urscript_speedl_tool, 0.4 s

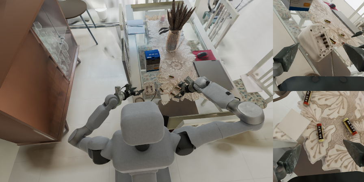R 326 1091 646, -33 90 28, 64 0 77, 88. L 5 1035 668, 71 37 60, 70 -47 -54, 88. Camera 1143, -2 85 53, 100 3 0

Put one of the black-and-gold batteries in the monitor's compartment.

speedl(in_tool([-0.003, 0.003, 0.000, -0.01, -0.02, 0.00]), a=5) # right
rq_move(0) # right
speedl(in_tool([0.000, -0.001, -0.003, 0.01, 0.00, 0.01]), a=5) # left
rq_move(0) # left
